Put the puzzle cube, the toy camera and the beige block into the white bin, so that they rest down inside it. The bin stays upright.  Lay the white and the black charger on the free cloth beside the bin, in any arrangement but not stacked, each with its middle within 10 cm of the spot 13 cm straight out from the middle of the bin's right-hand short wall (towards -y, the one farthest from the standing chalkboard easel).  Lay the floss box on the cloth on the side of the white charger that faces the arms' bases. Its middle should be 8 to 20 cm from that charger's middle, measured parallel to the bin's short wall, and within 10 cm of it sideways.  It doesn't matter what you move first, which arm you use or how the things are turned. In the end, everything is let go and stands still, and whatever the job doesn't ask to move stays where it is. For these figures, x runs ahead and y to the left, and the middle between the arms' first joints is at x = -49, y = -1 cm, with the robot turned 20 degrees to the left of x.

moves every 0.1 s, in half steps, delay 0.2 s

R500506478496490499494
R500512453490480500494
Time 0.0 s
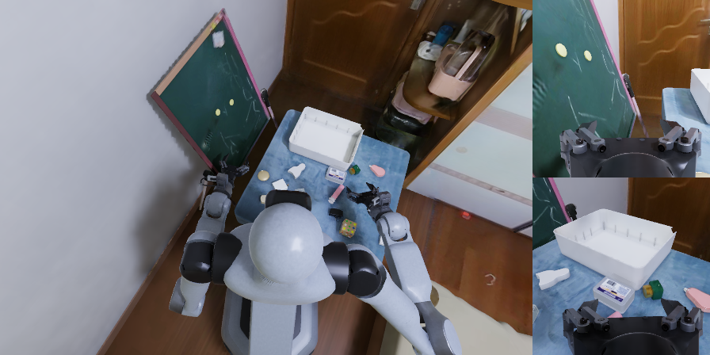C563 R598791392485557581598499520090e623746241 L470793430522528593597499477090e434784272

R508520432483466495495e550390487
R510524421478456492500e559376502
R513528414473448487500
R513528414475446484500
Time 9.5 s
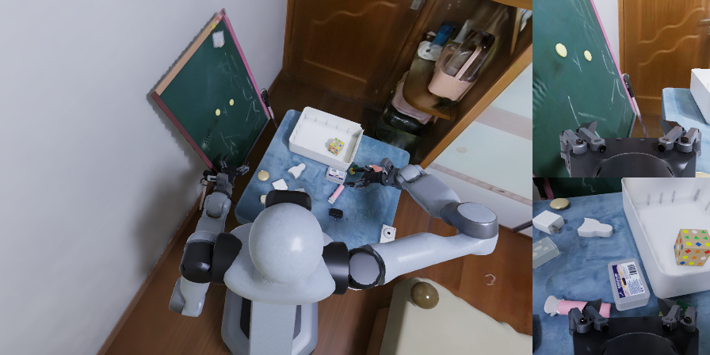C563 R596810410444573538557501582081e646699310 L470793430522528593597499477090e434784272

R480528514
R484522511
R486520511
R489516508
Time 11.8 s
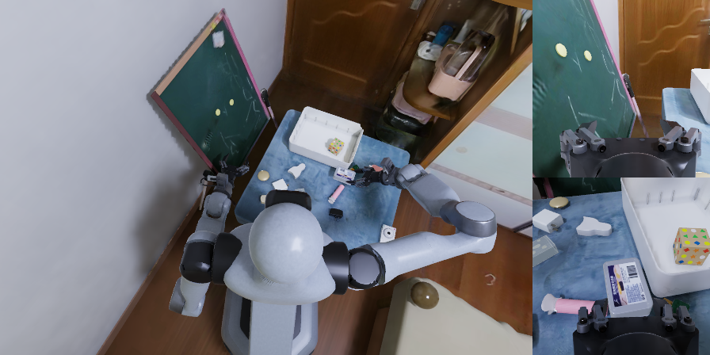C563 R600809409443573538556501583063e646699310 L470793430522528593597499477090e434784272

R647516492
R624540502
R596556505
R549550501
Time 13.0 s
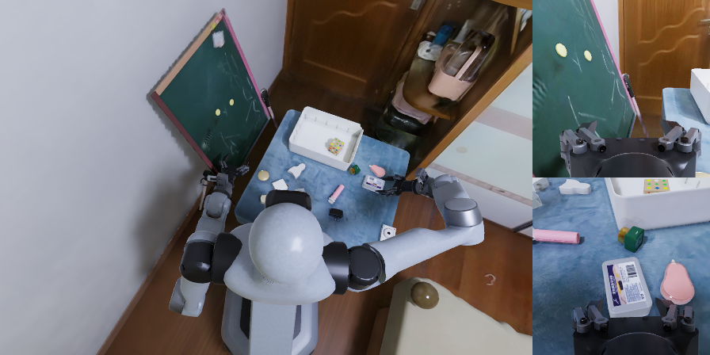C563 R634820405443573538556501583075e643705317 L470793430522528593597499477090e434784272

hold
R500474500
R500448500
R478418502500494500500
R454406502500490498500
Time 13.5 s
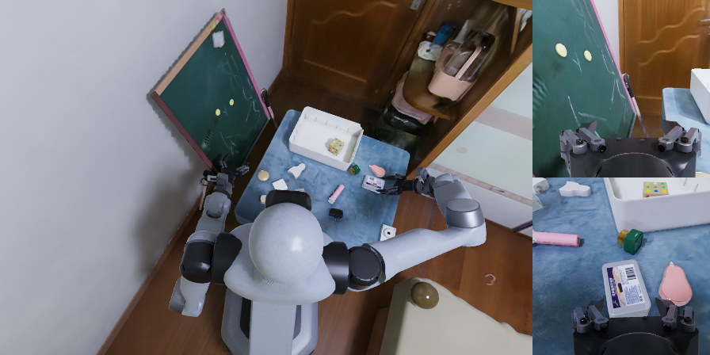C563 R634816405444573538556501583075e644704315 L470793430522528593597499477090e434784272

R410416508500482498500
R381436505500474498500
R362462500497466496500
R360478501497464494500
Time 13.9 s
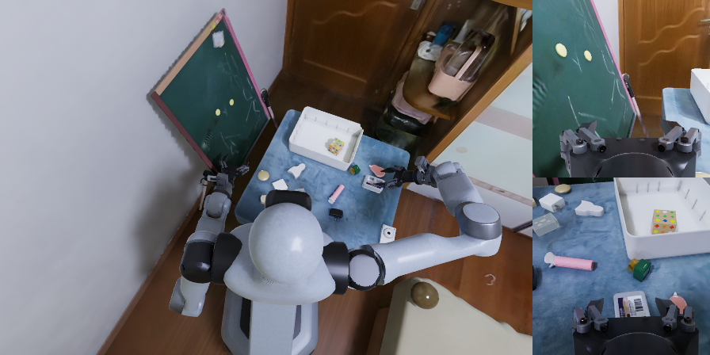C563 R624801405442575532549501587075e646696309 L470793430522528593597499477090e434784272

R360492501497462494505
R362498502499462494505
R362502502499460492500
R362506498499460492500
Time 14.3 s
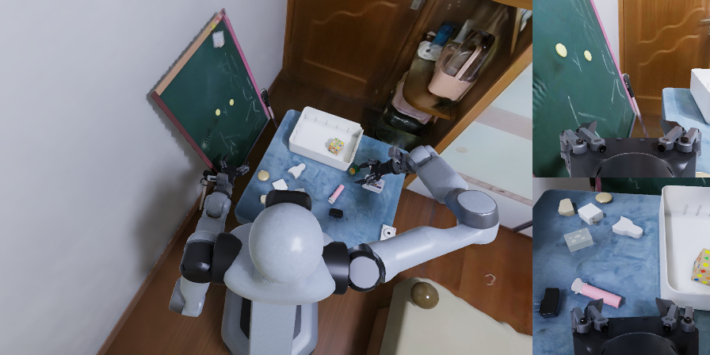C563 R597797405440578515526501597077e642691317 L470793430522528593597499477090e434784272

R362506500501460492500
R365506498500460490500
R365506498501460492500
R366508500501460492500
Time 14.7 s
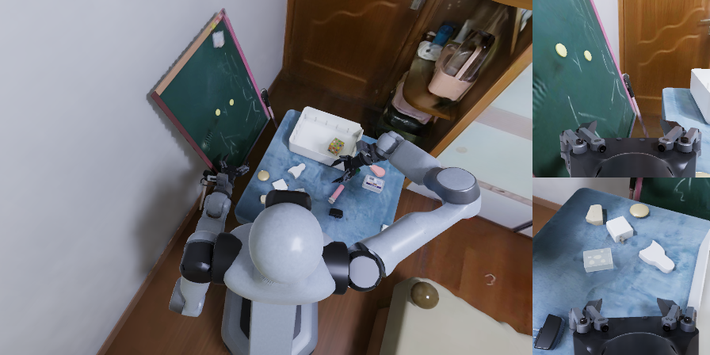C563 R570798406443582498498501600079e633687334 L470793430522528593597499477090e434784272

R368514499501464492500
R369514503503466493500
R383524503501472496500
R393530503501476496500
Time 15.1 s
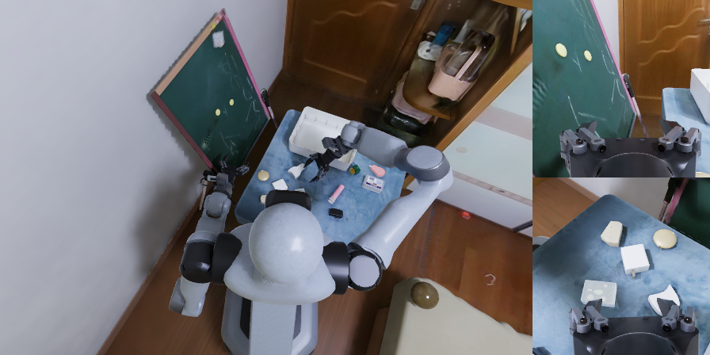C563 R542799405450585484471501596079e617686351 L470793430522528593597499477090e434784272

R431534502501484496500
R460532501502490498500
R489522504
R496508501
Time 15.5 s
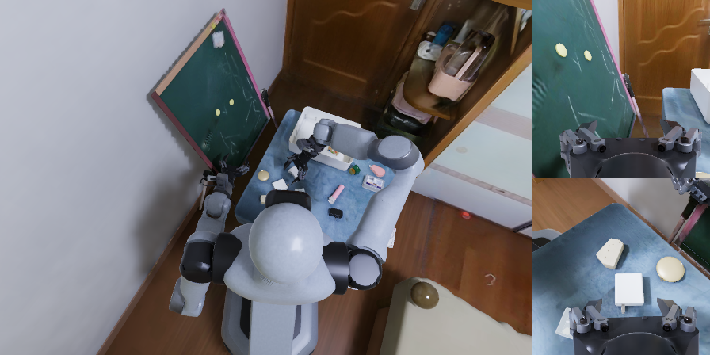C563 R524805405456587478457501590079e603689362 L470793430522528593597499477090e434784272

hold
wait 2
R487528494
R473554487
R469570473
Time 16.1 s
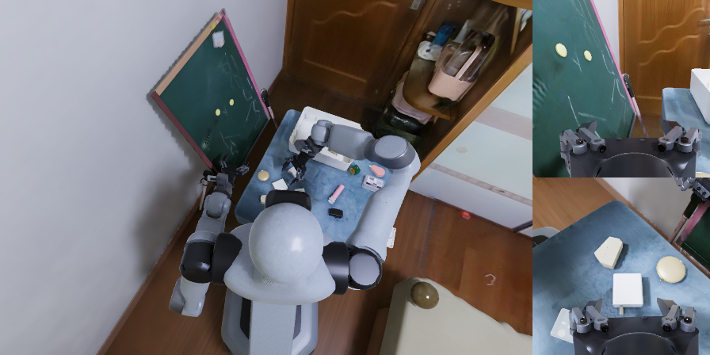C563 R523807406456587478456500590079e600691363 L470793430522528593597499477090e434784272

R470566479
R479546487
R486528490
R496514499500500500460
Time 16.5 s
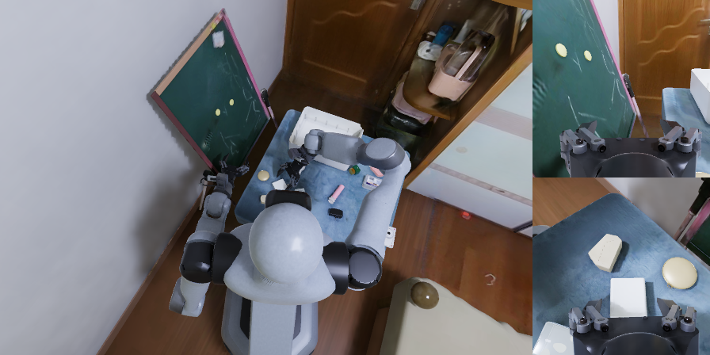C563 R517819402456587478456501590079e597697366 L470793430522528593597499477090e434784272

R497510496500500500460
R500506498500500500460
R500504498500500500460
R500504498500500500460
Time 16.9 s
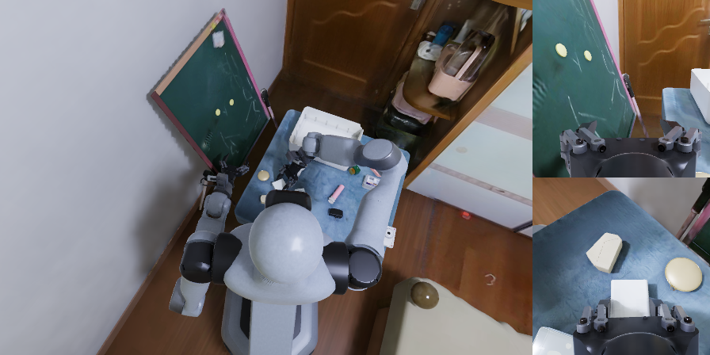C563 R515822402456587478456500590052e596699367 L470793430522528593597499477090e434784272

R500504498500500500460
R500504498
R500504498
R500504498
R500504498
R500478498
R502450498
R515408505500510500490
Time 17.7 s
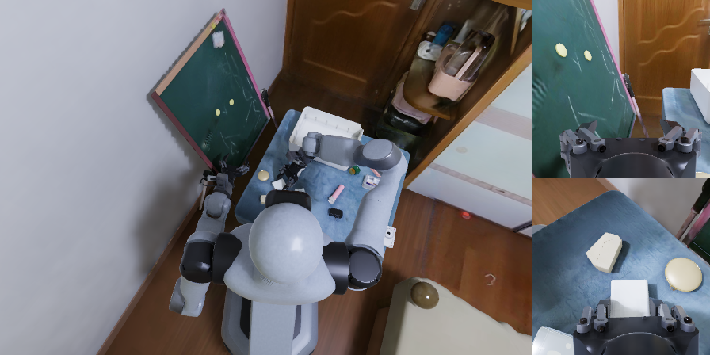C563 R516821402456587478456501590053e596698366 L470793430522528593597499477090e434784272

R526384512500522500490
R558388520500530500490
R581402522500532502490
R607434530500538500490
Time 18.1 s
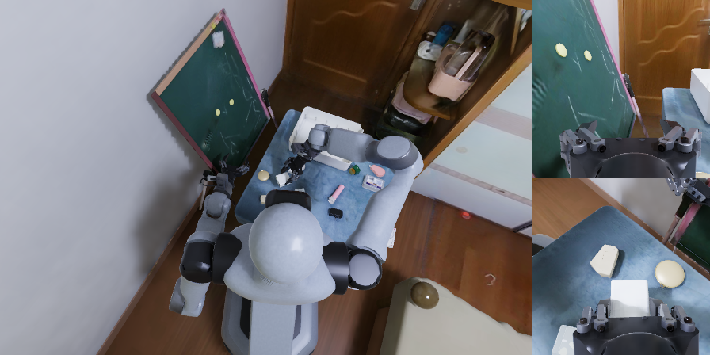C563 R521804404454587483466501594053e604688360 L470793430522528593597499477090e434784272

R617454532500542500490
R624476535500544500490
R627488538500546502490
R627496538500548500490
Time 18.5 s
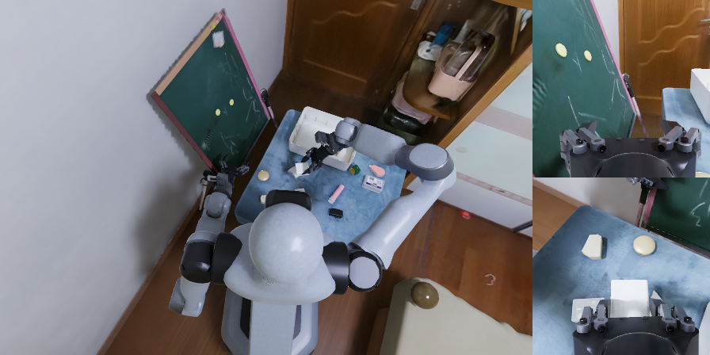C563 R542792411451587497494501600053e620681347 L470793430522528593597499477090e434784272

R631498540500552500490
R627496542500552502490
R631498542500552500490
R629496542500552500490
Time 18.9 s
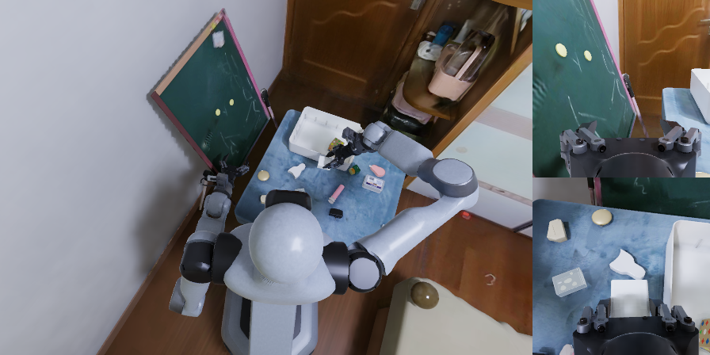C563 R568791419453587514529501596053e631682334 L470793430522528593597499477090e434784272

R630494544500554500490
R632498543500552500490
R631496542502550500490
R633498541502550500490
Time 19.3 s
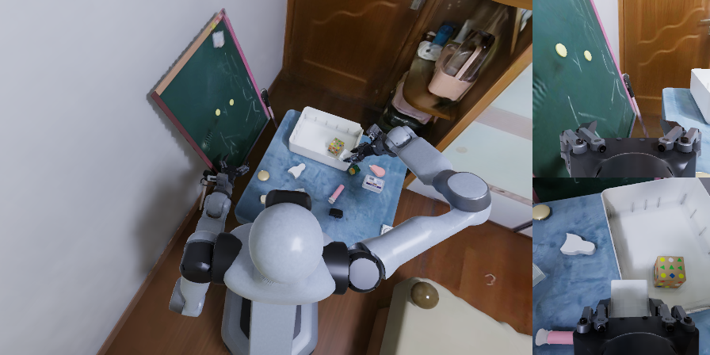C563 R595791427461587530562501578053e638685325 L470793430522528593597499477090e434784272

R631498542500550500490
R631500542500548500490
R633502541502546500490
R631524540502544500490
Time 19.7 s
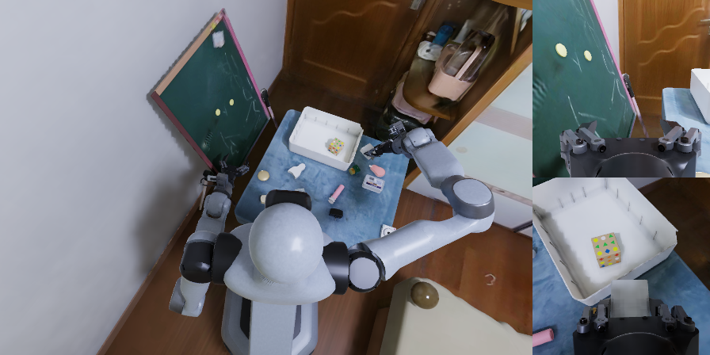C563 R621792435474587541586501551053e640688322 L470793430522528593597499477090e434784272

R625542539500542500490e481522544
R599576529500536500490e475536555
R585600523500532498490
R550612505498520498490
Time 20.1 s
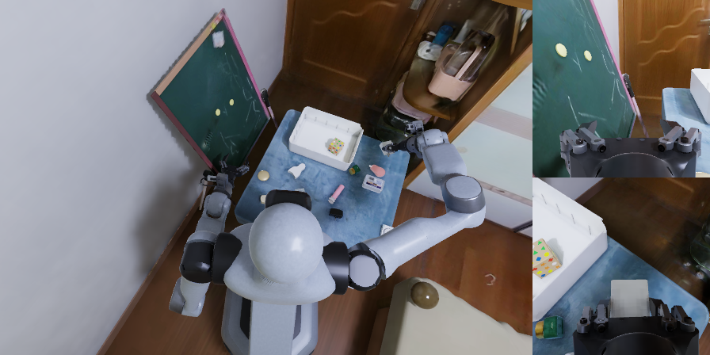C563 R646798444487587548597502523053e638693327 L470793430522528593597499477090e434784272

R523598504500510498490
R505564503
R502540502
R503512506500502500519
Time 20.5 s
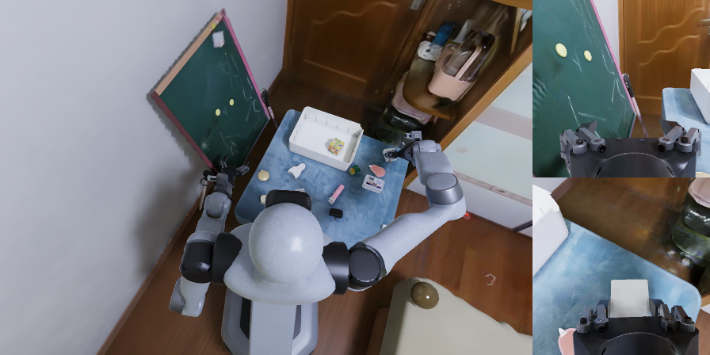C563 R655818445494587549599501511053e634703336 L470793430522528593597499477090e434784272

R497502505500500502519
R497498505502500502516
R498500502502500502505e495494507
Re495492507
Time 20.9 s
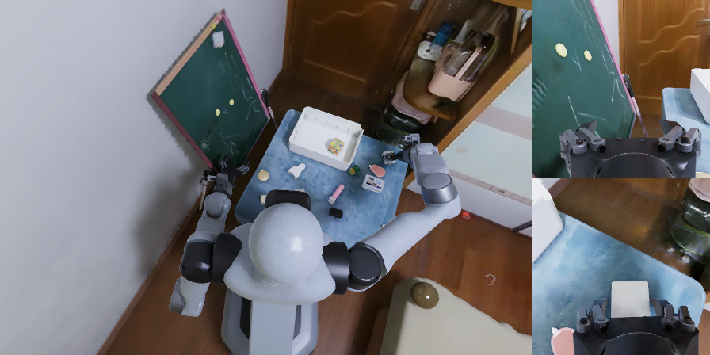C563 R655821445495587549599500510067e633706337 L470793430522528593597499477090e434784272

hold
R496496503
hold
hold
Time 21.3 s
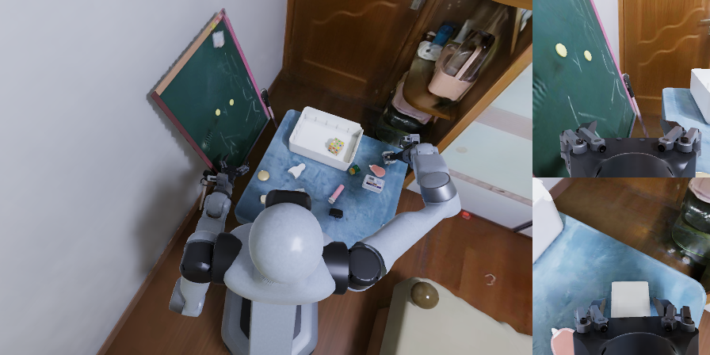C563 R655821446494587549599501510070e632705338 L470793430522528593597499477090e434784272

hold
hold
hold
hold
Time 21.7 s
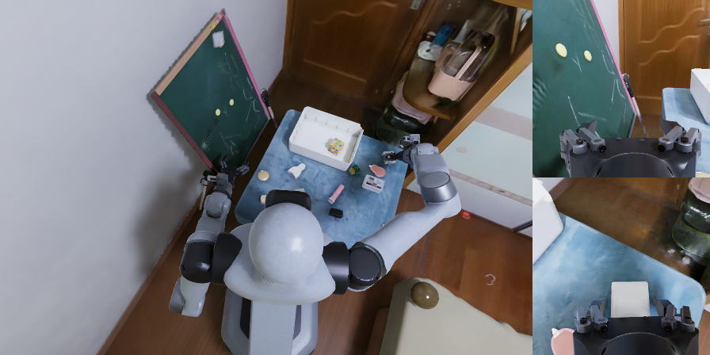C563 R655821445494587549599501510070e632705338 L470793430522528593597499477090e434784272

R498474500
R498450500
R490418488500502498500
R476406468498504498500
R441418445498506502500
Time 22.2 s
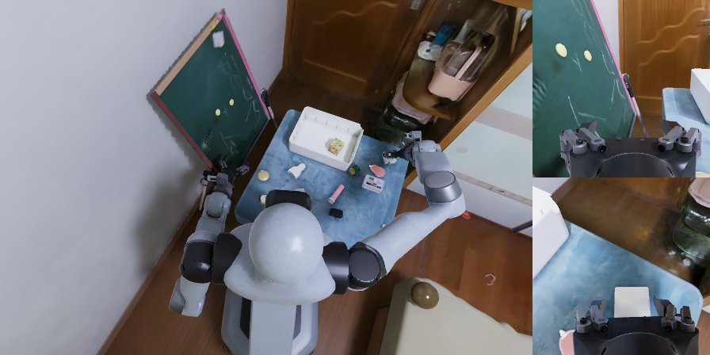C563 R654814445494587549600501510070e634700334 L470793430522528593597499477090e434784272

R422442427498506502500
R400470408494508503500e530460409
R396478407494510501500e524470418
R393492399494508501516
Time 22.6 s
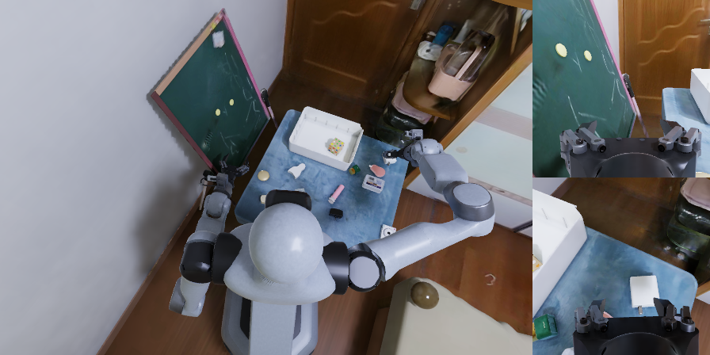C563 R645800433498588548600500503070e642690318 L470793430522528593597499477090e434784272

R395500399494510503516
R394504397494512503512
R395500401494510501500e509506450
R397502401494510503500e507504460
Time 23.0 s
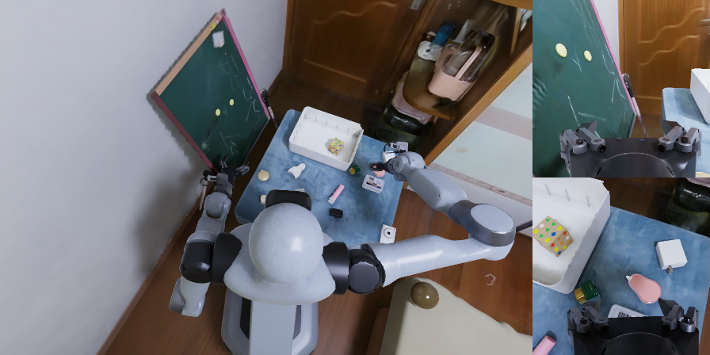C563 R627798414503589545600500493084e646688303 L470793430522528593597499477090e434784272

R399500400494512501500
R400504398494512501500
R399504400494510503500
R400510398494510503500
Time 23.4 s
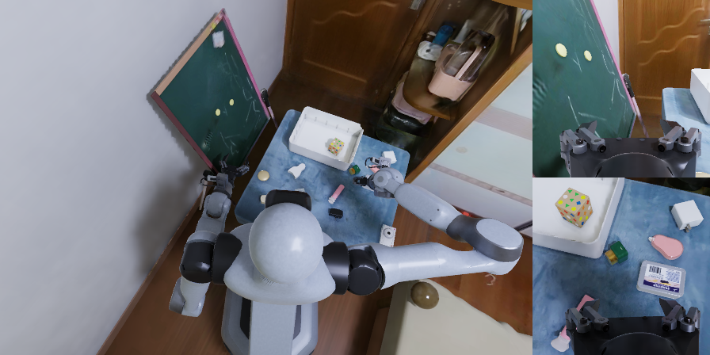C563 R608798394507591541599500483085e648690295 L470793430522528593597499477090e434784272

R402514398494510501500
R409522402494506501500
R417528413494504501500
R446532438
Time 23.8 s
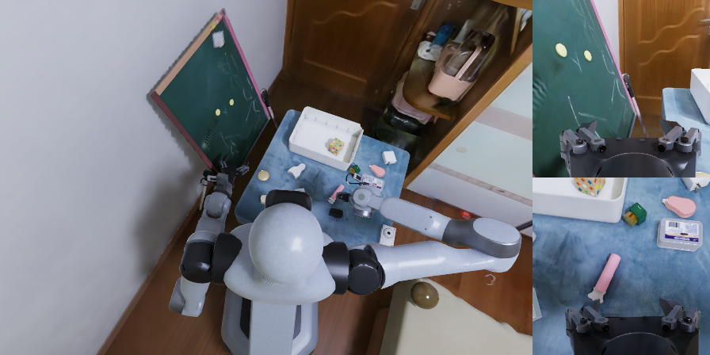C563 R589800375509592538597501474085e647689298 L470793430522528593597499477090e434784272

R467534461496500501500
R489522484
R495508495
hold
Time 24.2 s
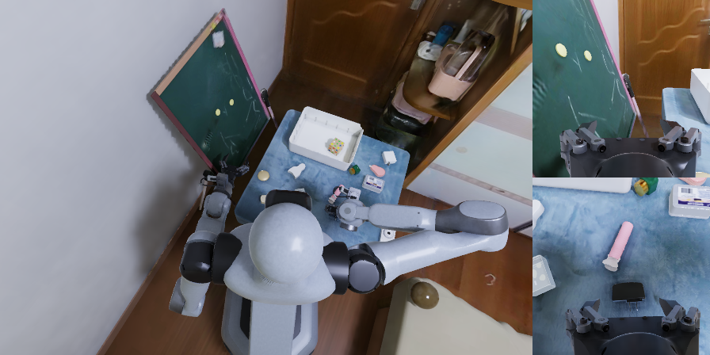C563 R580806365510593535596501472085e644688310 L470793430522528593597499477090e434784272

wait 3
R506528511502494500500
R510558521502488500500
R518574519498492498500
R516570522
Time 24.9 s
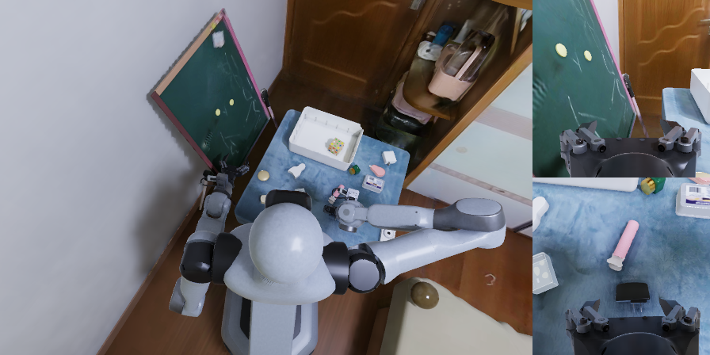C563 R579810366508593537597502476085e644688313 L470793430522528593597499477090e434784272

R511548518
R508530511
R505514507500500500460
R505508503500500500460
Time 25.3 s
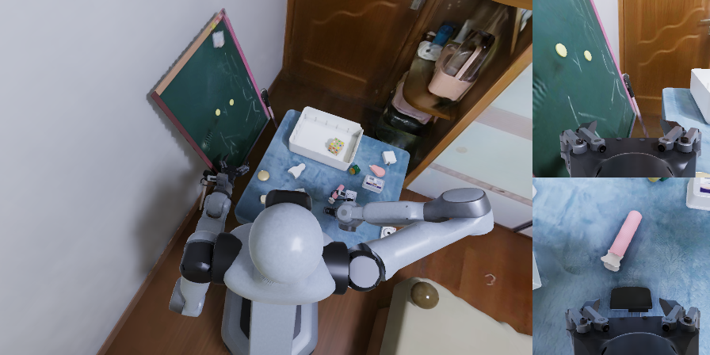C563 R581821370507593536597501478085e641691321 L470793430522528593597499477090e434784272

R503502504500502500460
R502502500500502498460
R502502500500500498460
R502502500500500500460
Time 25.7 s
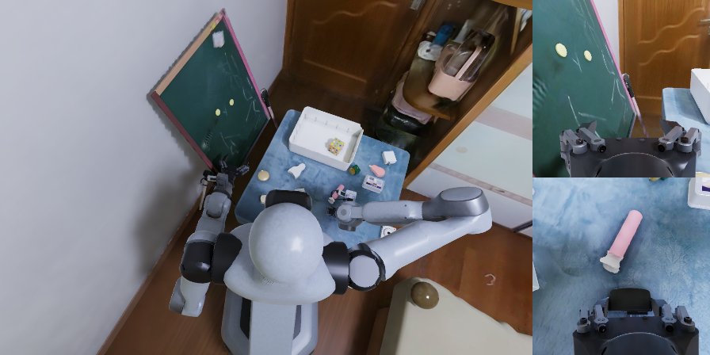C563 R581822370507593536597501477060e641692322 L470793430522528593597499477090e434784272

R504502497
R504502497
R504502497
R504502497
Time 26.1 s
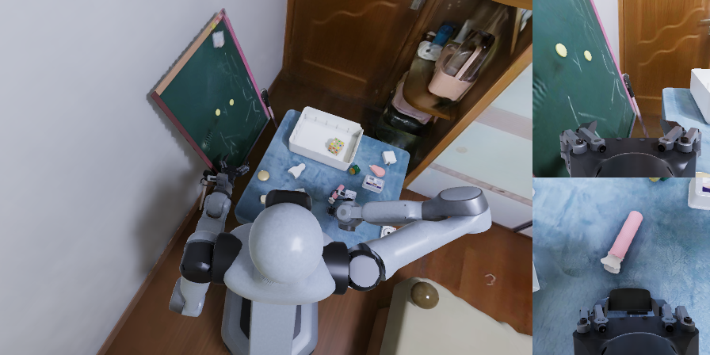C563 R581822371507593537597501477060e641692322 L470793430522528593597499477090e434784272

R504476499
R504450499
R511416527502506500490
R525400546502512500490
R546408585504518501490
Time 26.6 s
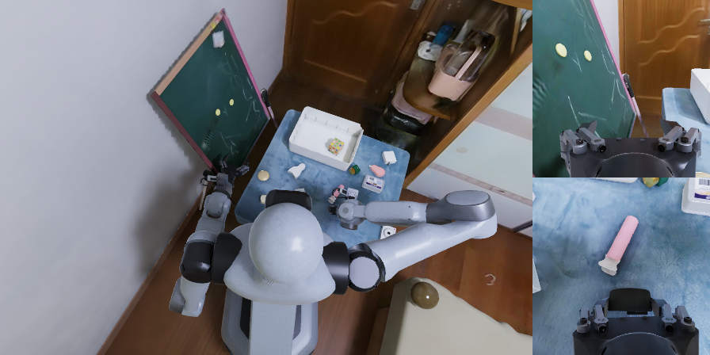C563 R583816370508593535597500476060e642689317 L470793430522528593597499477090e434784272

R561430603504522501490
R580454620506526499490
R583470621504528497490
R583484621504530497490
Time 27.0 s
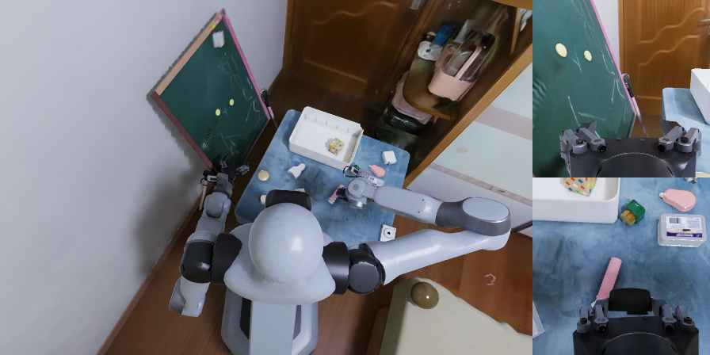C563 R592802385512594533593501464060e643685311 L470793430522528593597499477090e434784272

R583492621504530499490e481508554
R584496617502530500490e481520554
R584496617502530500490
R582494617502530498490
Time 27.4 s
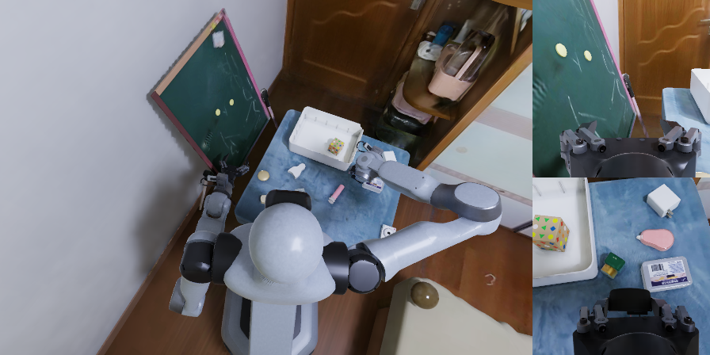C563 R608800407519593531584501446060e639683321 L470793430522528593597499477090e434784272

R584496617502530498490
R584506617502528500490e467552567
R586514615504526499490e467576565
R574544596502524500490
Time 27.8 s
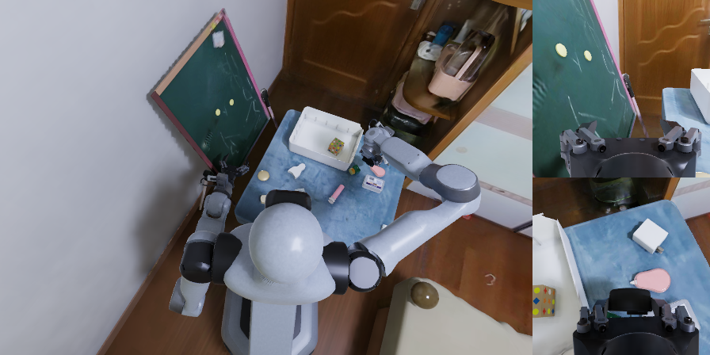C563 R624800430525593526571500430060e632687335 L470793430522528593597499477090e434784272

R562564584502522500490
R539582550502514500490
R524588522502508500490
R509566506e487566508
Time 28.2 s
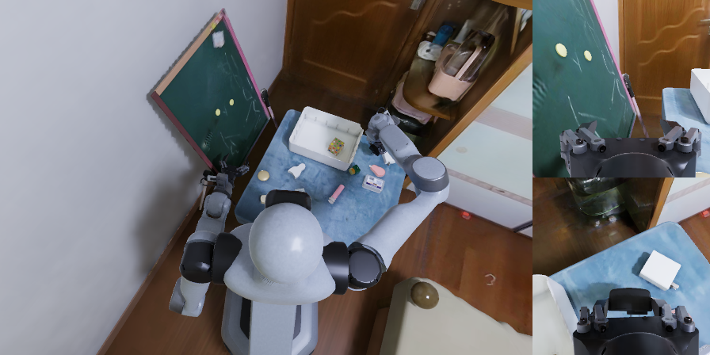C563 R636810448529593523561501420060e624701347 L470793430522528593597499477090e434784272

R503538504e496556499
R496516503500502502518
R500504502500502500518
R499498504500502500515
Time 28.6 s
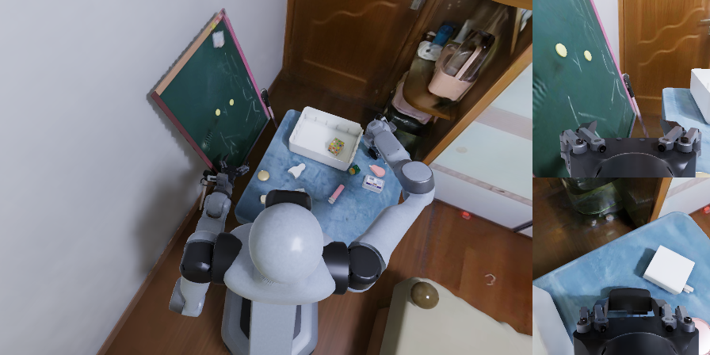C563 R639822449530593522559501419060e621712350 L470793430522528593597499477090e434784272

R496498503500500502505e503512495
Re505512493
hold
hold
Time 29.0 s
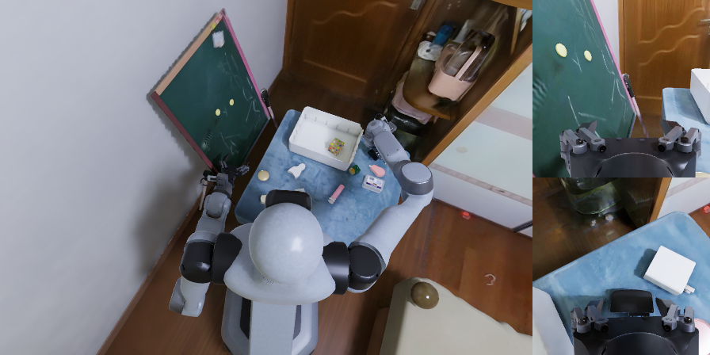C563 R639822449529593522559501419076e621714350 L470793430522528593597499477090e434784272

hold
hold
hold
hold
hold
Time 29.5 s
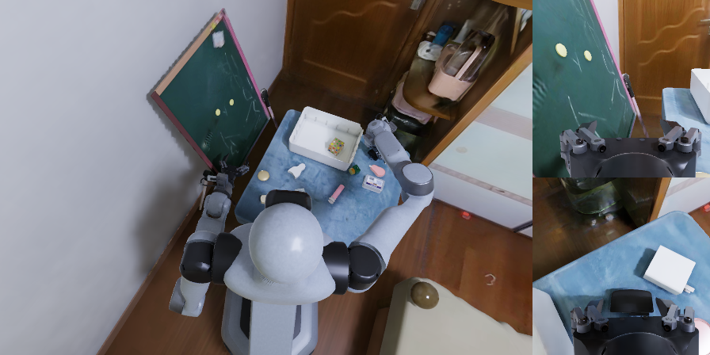C563 R639822449529593522559501419076e621714349 L470793430522528593597499477090e434784272

hold
R502474500
R502450500
R499416484502498500500
R495400462502494500500e560462438
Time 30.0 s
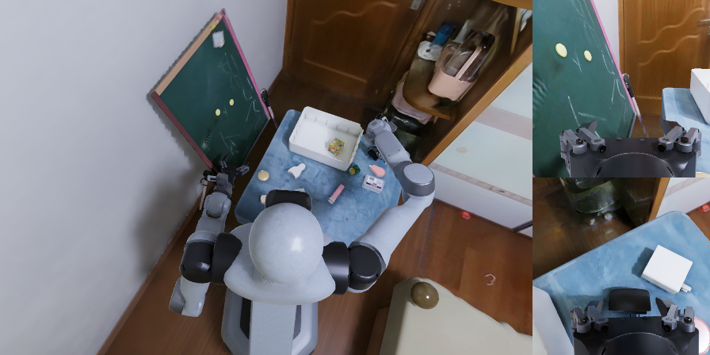C563 R639819449529593521559500419076e623713348 L470793430522528593597499477090e434784272

R493414424502490502500e578468405
R482438400503484504500
R482464377500480502500
R479478374500478500500
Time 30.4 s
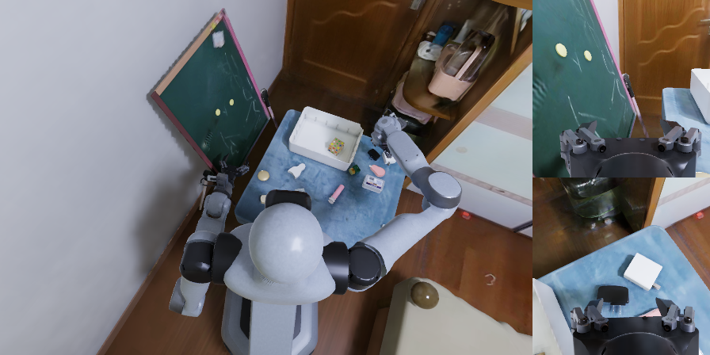C563 R640802437529593523562501421076e634706334 L470793430522528593597499477090e434784272

R482492367500478500509
R482498365500476502509
R482502367498476502506
R482502367498476502500
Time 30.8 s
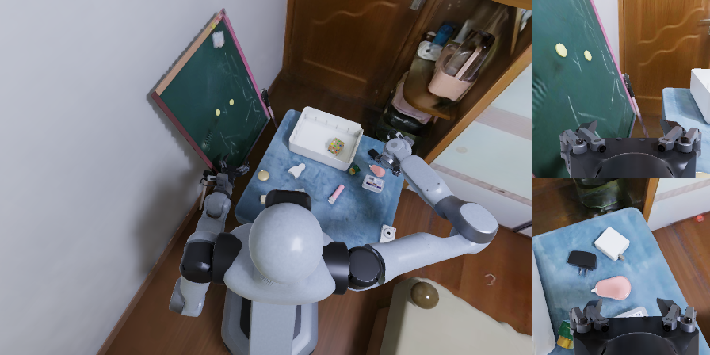C563 R638798411526593528573500431081e646703307 L470793430522528593597499477090e434784272

R483500369500476502500
R484502367500476502500
R482504367500476502500
R484506365500478502500
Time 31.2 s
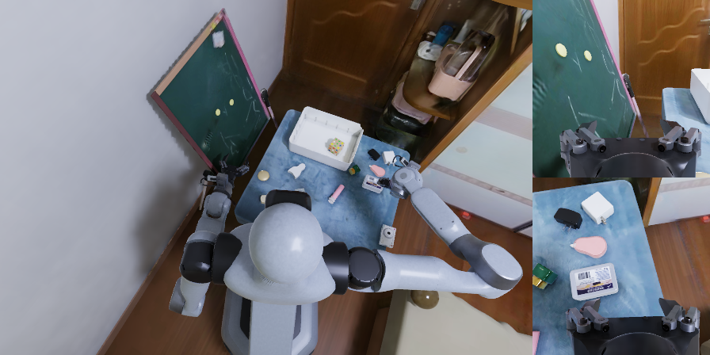C563 R637798385520593531583500445085e648703278 L470793430522528593597499477090e434784272

R484510365500480502500
R486514362498482502500
R486522375498486502500
R488526388498488502500
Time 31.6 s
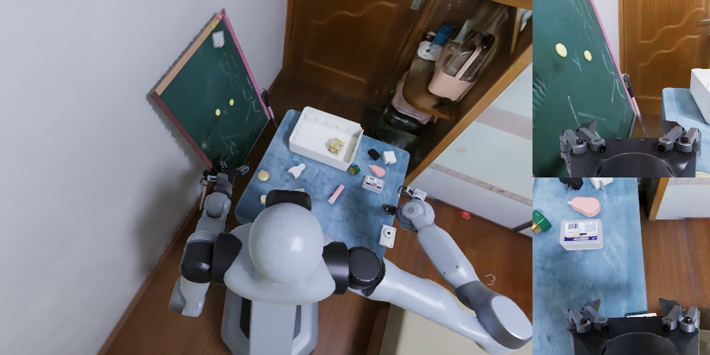C563 R636799358515593535591501459085e640702247 L470793430522528593597499477090e434784272

R488532423498492502500
R494536454498496500500e483470485
R495522483e500478502
R496510491
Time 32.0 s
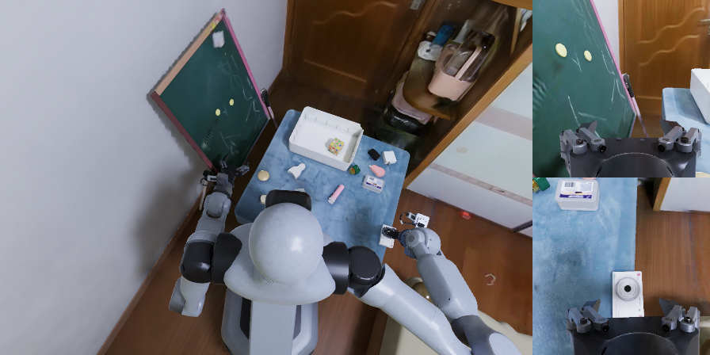C563 R634804339513593535594500466085e628698229 L470793430522528593597499477090e434784272

hold
hold
R502530512
R507558525
R510570525
